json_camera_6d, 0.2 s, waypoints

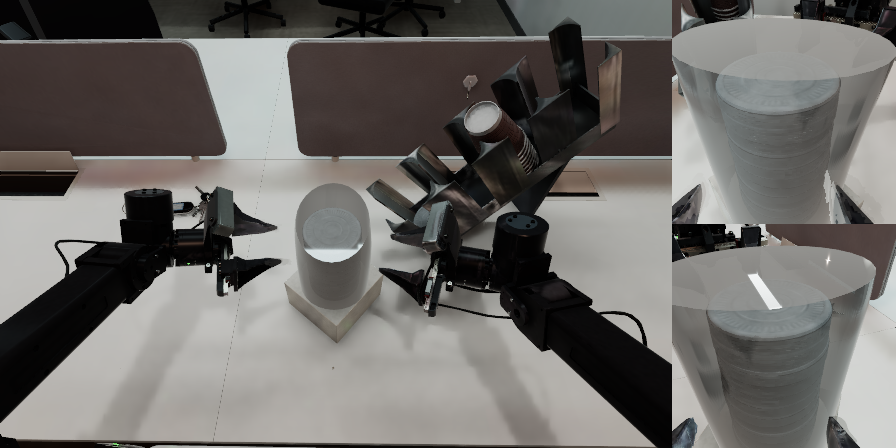R 91 48 593, -92 -13 38, 34 -75 57, 65. L -105 34 606, 96 -3 27, 19 78 -59, 65. Camera 733, -1 -61 -80
{"right": {"position": [0.091, 0.048, 0.593], "rotation": [-0.206, -0.650, -0.731, 0.344, -0.748, 0.568], "gripper": 0.065}, "left": {"position": [-0.105, 0.034, 0.606], "rotation": [0.199, -0.620, -0.759, 0.191, 0.784, -0.591], "gripper": 0.065}}

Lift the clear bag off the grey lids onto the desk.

{"right": {"position": [0.074, 0.044, 0.594], "rotation": [-0.205, -0.653, -0.729, 0.351, -0.744, 0.568], "gripper": 0.064}, "left": {"position": [-0.087, 0.033, 0.608], "rotation": [0.201, -0.624, -0.755, 0.198, 0.781, -0.592], "gripper": 0.064}}
